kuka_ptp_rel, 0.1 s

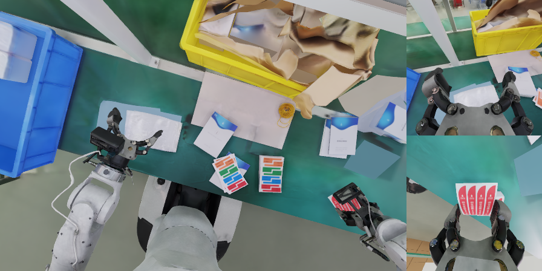R joints -1 9 -18 -109 -30 -32 58, 245 -492 85, 1 0 -100, 76 -65 1, 72. L joints 128 -78 -93 -136 79 -3 -16, 349 237 207, 94 -16 -29, -17 -98 -1, 120. Camera 408 65 782, -10 -1 -100, 28 -96 -1

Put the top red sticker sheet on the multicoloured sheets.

R: PTP_REL {A1 -0.08, A2 -0.21, A3 -0.15, A4 -0.63, A5 0.08, A6 0.38, A7 0.06}
R: GRIP(67.2)
